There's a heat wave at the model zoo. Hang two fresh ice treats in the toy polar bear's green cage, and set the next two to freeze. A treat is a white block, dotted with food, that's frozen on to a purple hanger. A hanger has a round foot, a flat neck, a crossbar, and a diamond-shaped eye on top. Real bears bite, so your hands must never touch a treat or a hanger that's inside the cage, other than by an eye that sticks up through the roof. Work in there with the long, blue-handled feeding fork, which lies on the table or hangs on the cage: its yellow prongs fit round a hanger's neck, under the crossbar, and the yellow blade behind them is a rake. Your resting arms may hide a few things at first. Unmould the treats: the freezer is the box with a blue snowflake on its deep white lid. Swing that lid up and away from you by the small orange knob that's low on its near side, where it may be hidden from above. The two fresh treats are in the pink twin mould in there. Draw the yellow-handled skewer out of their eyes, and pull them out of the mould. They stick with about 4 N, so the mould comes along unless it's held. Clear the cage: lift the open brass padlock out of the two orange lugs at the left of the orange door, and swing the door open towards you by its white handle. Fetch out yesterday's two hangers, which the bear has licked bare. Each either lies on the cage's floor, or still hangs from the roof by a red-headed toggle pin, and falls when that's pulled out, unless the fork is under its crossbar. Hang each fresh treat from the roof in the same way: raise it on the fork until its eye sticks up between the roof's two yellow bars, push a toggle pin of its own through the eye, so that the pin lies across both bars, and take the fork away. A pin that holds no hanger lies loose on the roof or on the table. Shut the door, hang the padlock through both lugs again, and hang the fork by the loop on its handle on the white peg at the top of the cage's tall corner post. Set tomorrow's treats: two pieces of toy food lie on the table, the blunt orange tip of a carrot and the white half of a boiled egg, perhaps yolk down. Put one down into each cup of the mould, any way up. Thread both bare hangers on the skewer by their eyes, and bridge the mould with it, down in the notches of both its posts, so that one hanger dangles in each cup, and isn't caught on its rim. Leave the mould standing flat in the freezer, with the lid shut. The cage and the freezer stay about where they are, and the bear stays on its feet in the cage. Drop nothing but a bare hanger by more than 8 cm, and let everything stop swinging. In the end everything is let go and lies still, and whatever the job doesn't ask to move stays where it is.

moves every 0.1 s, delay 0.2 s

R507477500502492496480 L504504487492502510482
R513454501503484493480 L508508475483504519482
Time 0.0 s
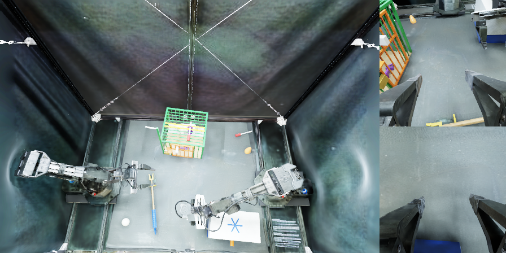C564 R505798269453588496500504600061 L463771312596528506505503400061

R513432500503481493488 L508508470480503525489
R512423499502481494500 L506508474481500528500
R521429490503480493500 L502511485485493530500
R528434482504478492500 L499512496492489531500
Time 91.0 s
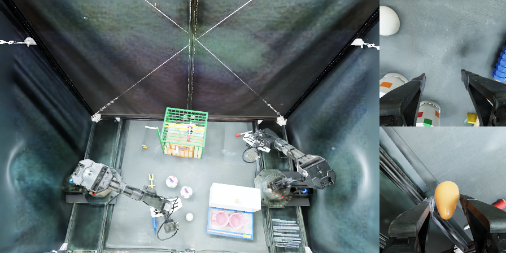C564 R597798358499600498414500551033 L480802279511599499405510470050

R499497502 L480498520507505502500
R499497502 L479496519508506503500
R499498502 L475493521511508504500
R499498502 L472491522512509504500
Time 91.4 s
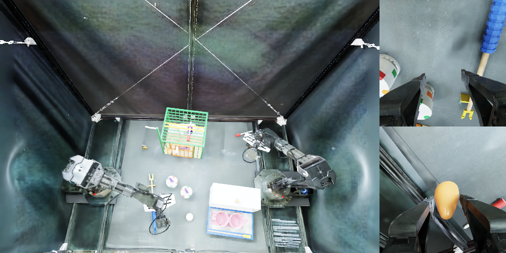C564 R596797359499600498414500551033 L472799287510599507403512477050

L476494500513510505500
L479498481515511506500
L486501478511509505500
L494503473510508504500
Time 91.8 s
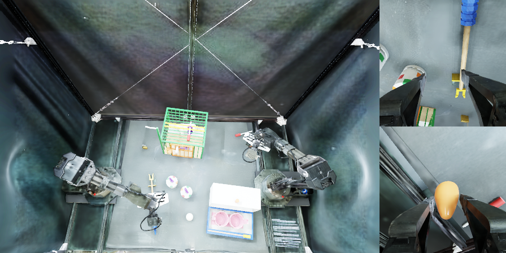C564 R596797359498600499414499551033 L464795290508598520401511488050

L499503470510506504500
L500504463510506504500
L500504471507505503500
L501504477506504503500
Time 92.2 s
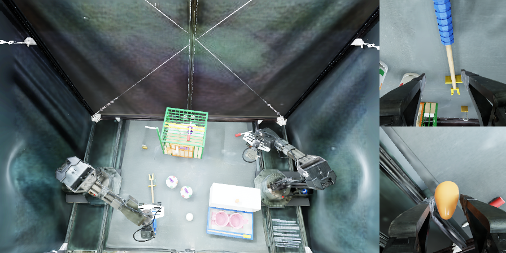C564 R596797359498600499414499551033 L460794280506595530400507498050

L502505481506503503500
L502505481506503502500
L501505482506503502500
L502505486505502502500
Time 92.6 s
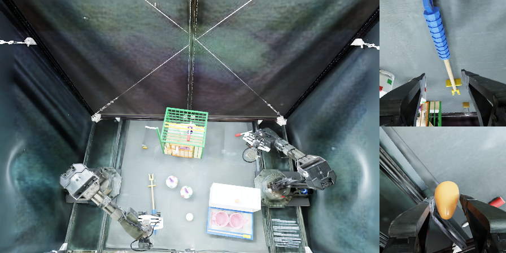C564 R596797359498600499414499551033 L459794271504594535400504503050

L502504489504502501500
L503504491504501501500
L503504490504501501500
L502505490503501501500
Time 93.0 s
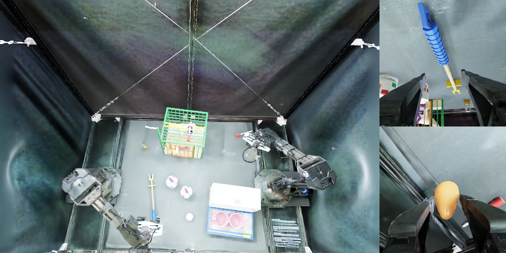C564 R596797359498600499414499551033 L459794266504592538400502506050

L502505490503502501500
L503505494
L503505496
L503505498
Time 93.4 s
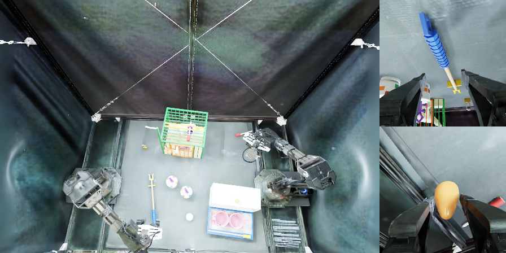C564 R596797359498600499414499551033 L458794263504592540400501508050

L503504499
L503504499
L503505499
L502504499
L502502500
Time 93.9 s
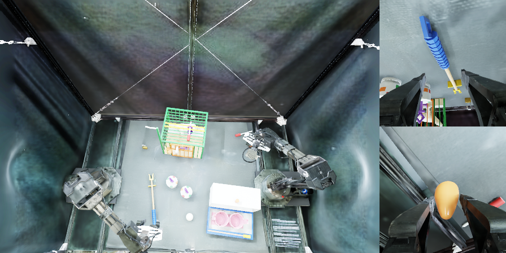C564 R596797359498600499414499551033 L459794263504591541400500508050

hold
hold
hold
hold
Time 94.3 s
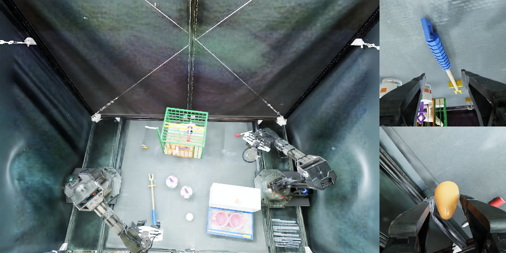C564 R596797359498600499414499551033 L459795263504591542400500508050

R497487492 L501507505
R494475485 L503514509
R492467479 L503519515
R493477486 L501515514
R493477485500498500500 L499514512
R492473483 L498515509
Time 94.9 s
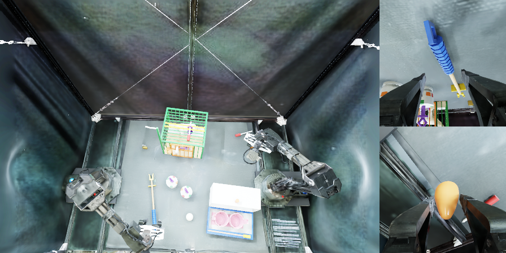C564 R595789354498600499414499551033 L461798264505591541400501509050

R490467479500497500500 L498518509
R493478486 L498513508
R493478485 L497513507
R492473483 L497514507
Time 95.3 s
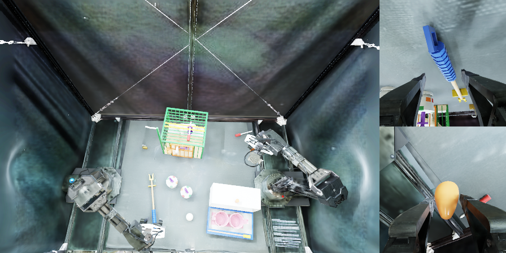C564 R593779348498600500413498550033 L461803265505591541400501509050

R490466479499498500500 L497516506
R493478486 L497512506
R493478485500498500500 L497507506
R492474482500498500500 L497504506
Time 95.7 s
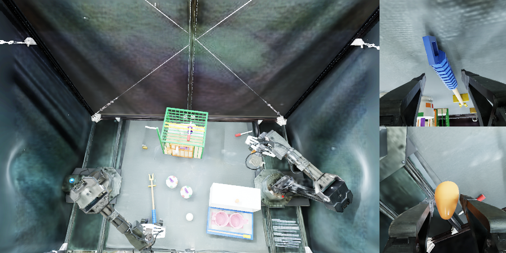C564 R591770343498600500413498549033 L461807265505591541400501509050

R490467478500497500500 L496503507
R493478485 L497502507
R492483481499497499500 L498502505
R490483474499497499500 L499501503
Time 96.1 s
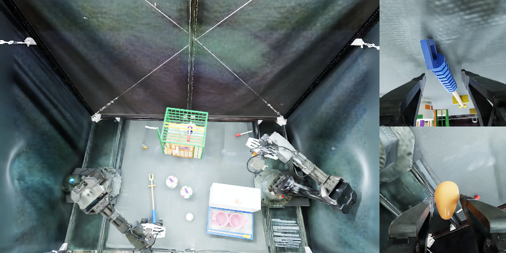C564 R589760336497600500412498547033 L461808266504591541400501509050

R488481467499496499500 L499500502
R487486463500495500500
R487492461500495499500
R488496460500495499500
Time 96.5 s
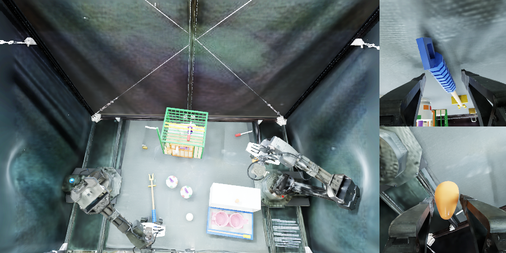C564 R586754327498600499411498545033 L460808267504591542400500508050

R491498474500496499500
R491499474500497500500
R490500469500498500500
R488500461500495499500
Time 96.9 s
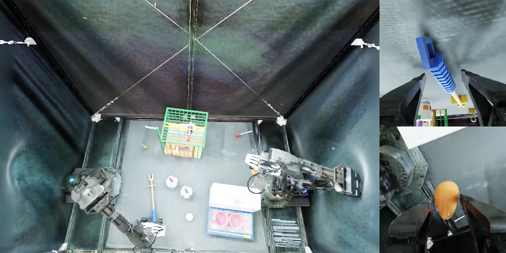C564 R583752315498600499409498541033 L460808267503591542400500508050

R491499473500496499500
R490500473500496499500
R488501469500497500500
R487501460500495500500
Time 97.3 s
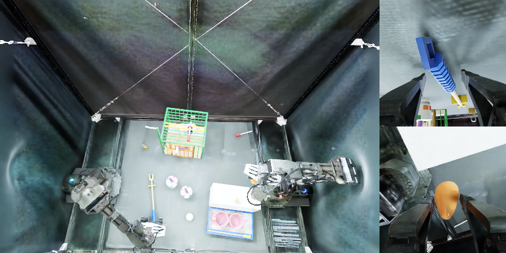C564 R580752304498600499408499538033 L460808267503591542400500508050

R490500472500496499500
R490500472500496499500
R488500467500497500500
R487500459500495500500
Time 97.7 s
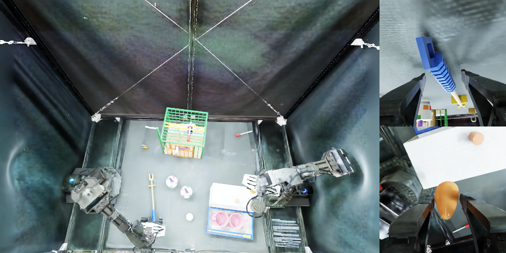C564 R578752294498600499406499535033 L460808267503591542400500508050

R491500471500496500500
R491501471500496500500
R488501466500497500500
R488502458500495500500
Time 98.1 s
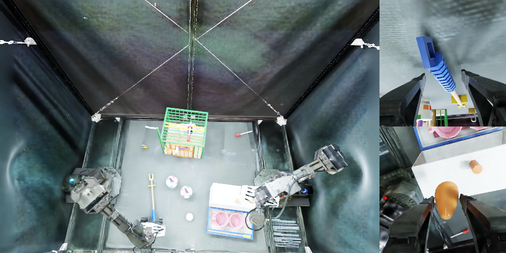C564 R575752283499600499405499531033 L460808267504591542400500508050

R492501471500496501500
R491509474500496501500
R488519473500496500500
R487523468500495500500
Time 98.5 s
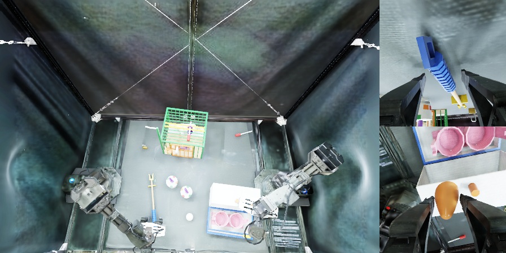C564 R572753272499600499404499527033 L460808267504591542400500508050

R489530476500494501500
R491536484500494501500
R494540492500495500500
R497531495501496499500
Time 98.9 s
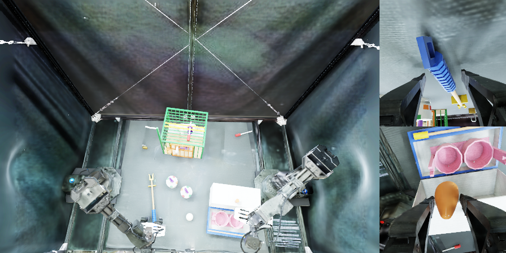C564 R567761264498600499403499522033 L460808267504591542400500508050

R498526497501496499500
R499524498501497499500
R499523498501497499500
R500520499
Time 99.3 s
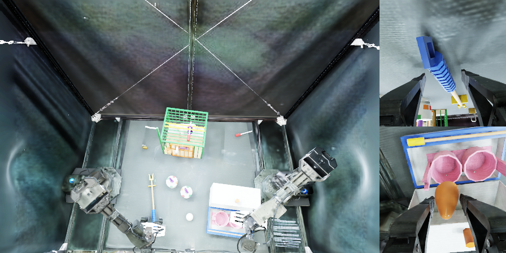C564 R565771262498600499402499518033 L460808267504591542400500508050

R500517500501498500500
R500515500
R501514500500498499500
R501513500
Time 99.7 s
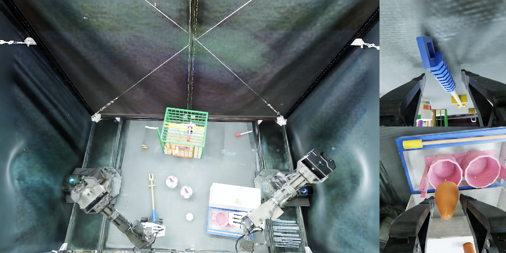C564 R565776262498600499401498516033 L460808267504591542400500508050

R501512500501498499500
R501512500
R501509500
R502506500
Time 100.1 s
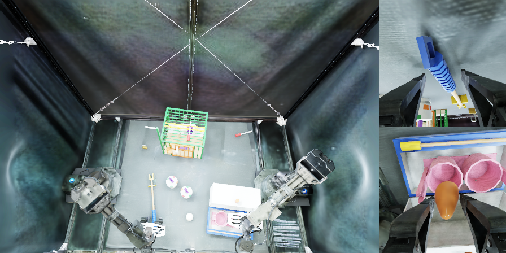C564 R564780261498600499401498515033 L460808267504591542400500508050

R503505501
R502505501
R502504501
R502504501
R502503500
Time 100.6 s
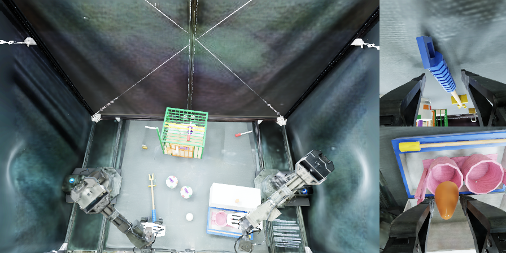C564 R564781261498600499401499514033 L460808267504591542400500508050

R502502500
hold
hold
hold
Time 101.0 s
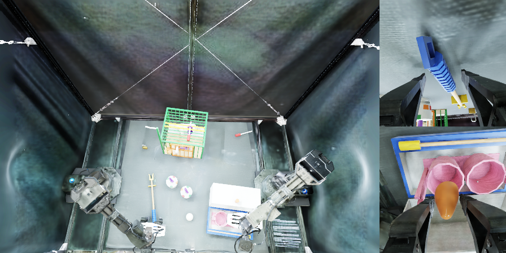C564 R564781262499600500401499514033 L460808267504591542400500508050

R499508500
R498516500
R497513500
R498512501
R498512501
R499512501
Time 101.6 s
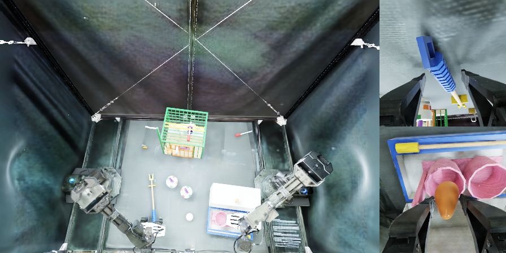C564 R564786261499600500401499514033 L460808267504591542400500508050

R499508501
R499507502
R499507502
R499508501
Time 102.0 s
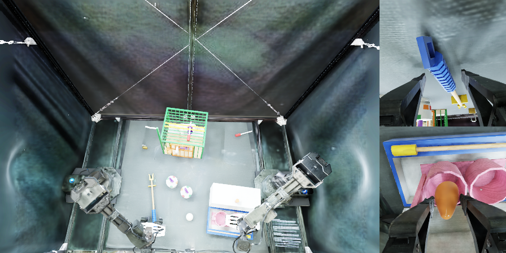C564 R564789261499600500401499513033 L460808267504591542400500508050

R499508501
R499507501
R499504502
R499502502
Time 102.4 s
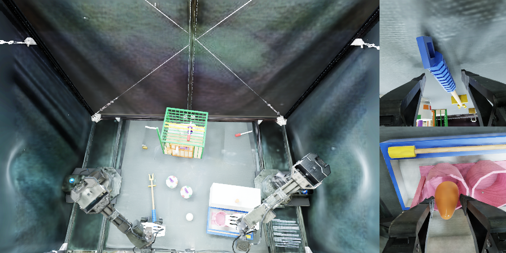C564 R564792261499600500401499513033 L460808267504591542400500508050

R499501502
hold
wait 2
R500500501500501500514
R500500501500501500507
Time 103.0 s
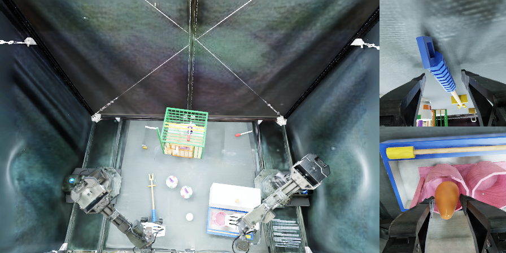C564 R564793261499600500401499513033 L460808267504591542400500508050

hold
hold
hold
hold
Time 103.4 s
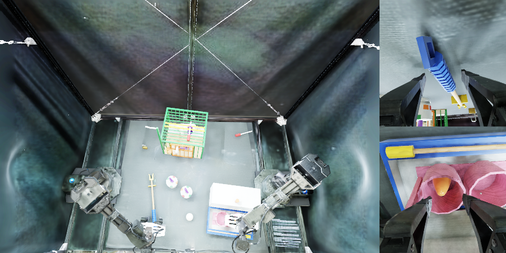C564 R564793262499600500401499514041 L460808267504591542400500508050

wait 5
R501477499
R502454498500499500500
R492458483
R483475469498498502500
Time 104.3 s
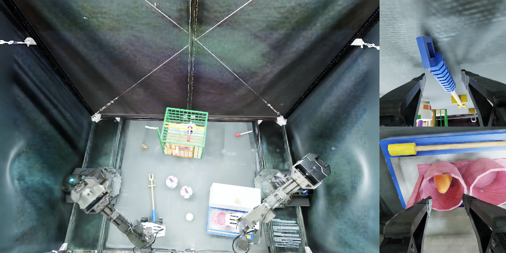C564 R565790262500600501401500514041 L460808267504591542400500508050

R481489461498497501500
R480496459499497501500
R479498458499497501500
R478499458499497501500
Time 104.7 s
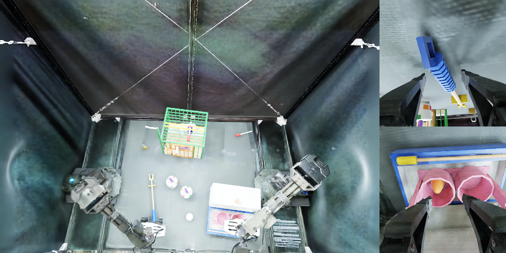C564 R560782254500600500401500513041 L460808267504591542400500508050

R485498470
R483499471
R479499467499498501500
R476500462499497501500
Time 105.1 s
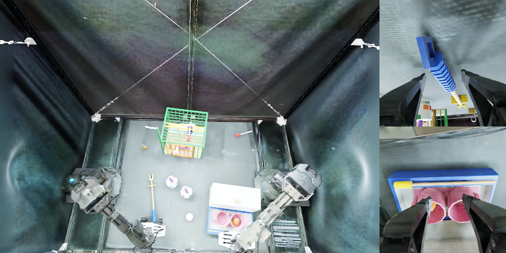C564 R554783243500600500401500511041 L460808267504591542400500508050

R484498471499497501500
R479499489499498501500
R469500502498498502500
R462502509498498502500
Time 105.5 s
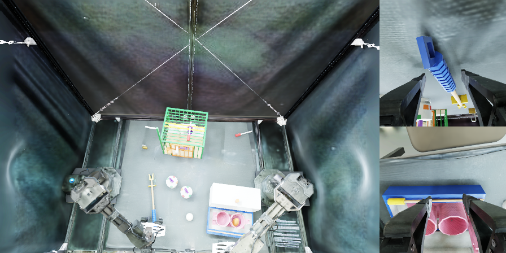C564 R548785234500600501400500509041 L460808267504591542400500508050

R461501517
R464501521499498502500
R465501523498498502500
R475498514
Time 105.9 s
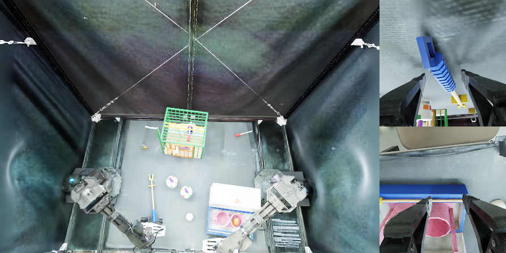C564 R537787239501600501400500507041 L460808267504591542400500508050

R475499515499499502500
R472499517499497502500
R467501522499497502500
R474498517
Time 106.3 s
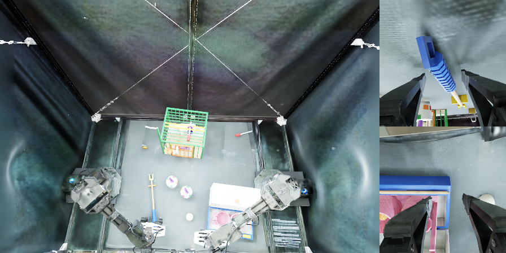C564 R528789246501600501400501505041 L460808267504591542400500508050

R474498517
R471499518499498502500
R468499520499498502500
R474498518
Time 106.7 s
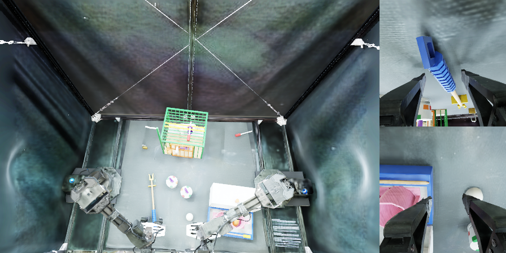C564 R520792254501600500400501504041 L460808267504591542400500508050

R478497514498499502500
R480496511498498502500
R481496510
R483495509
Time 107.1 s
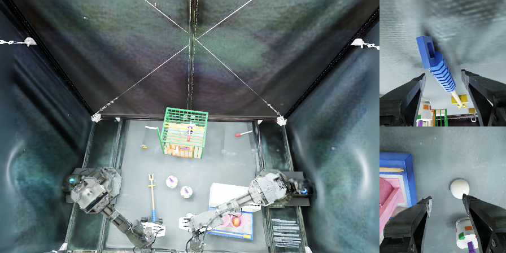C564 R512794261501600500400501503041 L460808267504591542400500508050

R486494506
R488494504
R488493503499498502500
R489494504
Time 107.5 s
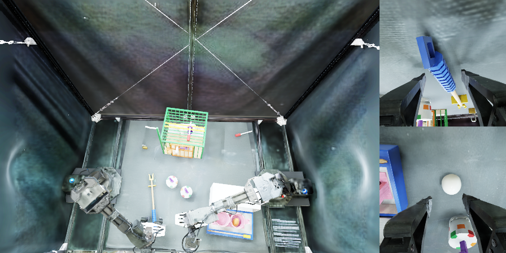C564 R508795264501600500400501503041 L460808267504591542400500508050

R489493503499499503500
R489493504
R491492502
R492491500
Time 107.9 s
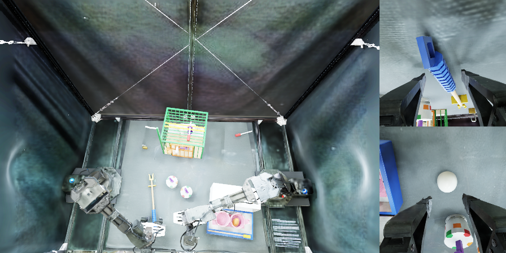C564 R506795266501600500400501502041 L460808267504591542400500508050

R493492498
R494491498
R495491499
R495491499
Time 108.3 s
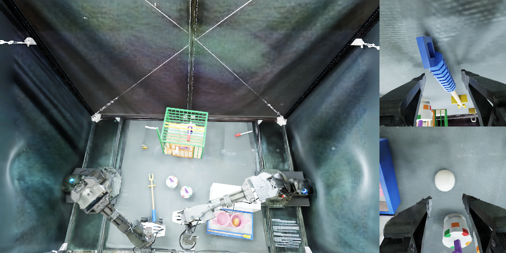C564 R505796267501600500400501503041 L460808267504591542400500508050

R495492499
R497494499
R499496499
R499497500
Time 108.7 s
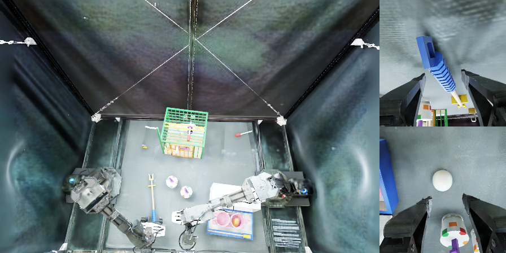C564 R504795266499600499400499502041 L460808267504591542400500508050

R499497500
R499497500
R500497500
R500497500
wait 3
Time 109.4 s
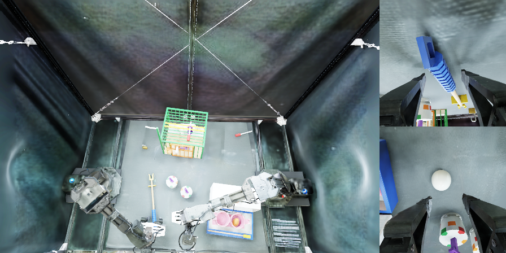C564 R504794266499600499400499502041 L460808267504591542400500508050

hold
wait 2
R502501503500500499518
R503501505501500499518
R505501507501500499510
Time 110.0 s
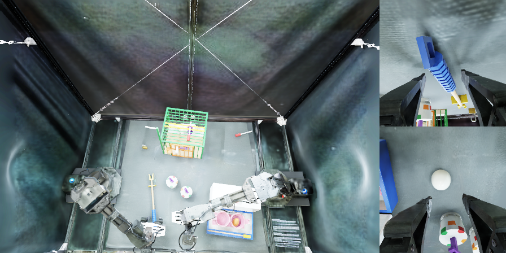C564 R504793266499600499400499501044 L460808267504591542400500508050

R506502507
R505502505
R503502503
R503502501
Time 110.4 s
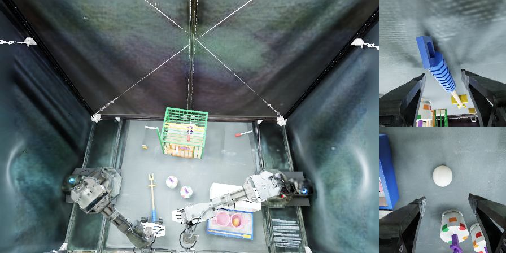C564 R505793268499600499400499501058 L460808267504591542400500508050

R503503501
R502504501
R501502501
R501502501
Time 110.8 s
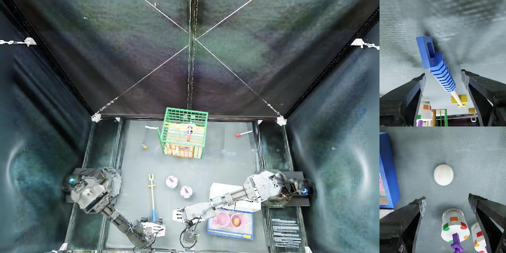C564 R505793269499600500400499501058 L460808267504591542400500508050

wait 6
R501513499
R500524500
R500523500
R501525500
R501525500
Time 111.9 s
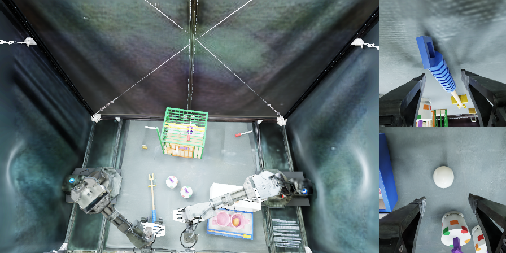C564 R505796269498600499400498501058 L460808267504591542400500508050

R502525501
R502520501
R502517501
R502516501
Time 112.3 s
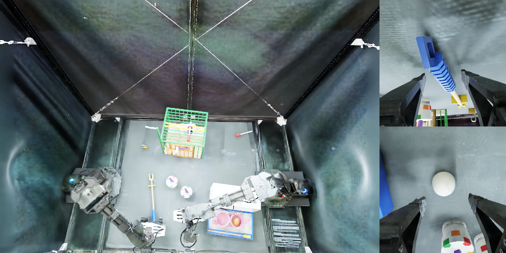C564 R505802268498600499400498501058 L460808267504591542400500508050

R502517500
R502517501
R502517501
R502516501
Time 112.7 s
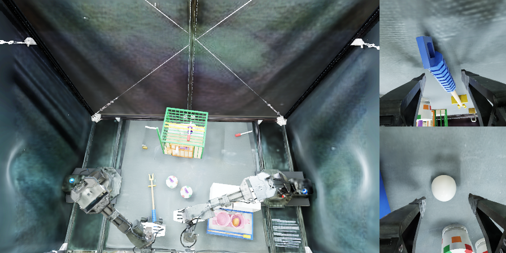C564 R505805268498600499400498501058 L460808267504591542400500508050

R502514501
R503511501
R503509501
R503508501
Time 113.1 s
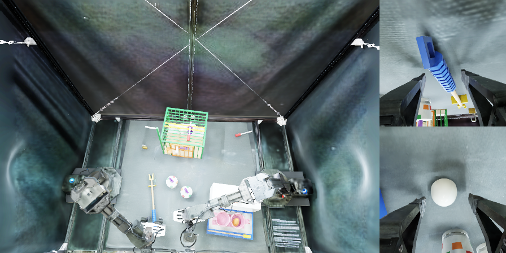C564 R505808268498600499400498501058 L460808267504591542400500508050

R502508501
R502508501
R502506501
R501503500
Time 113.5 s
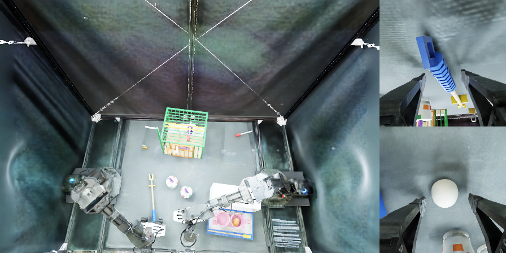C564 R505809268499600499400499501058 L460808267504591542400500508050

hold
hold
hold
hold
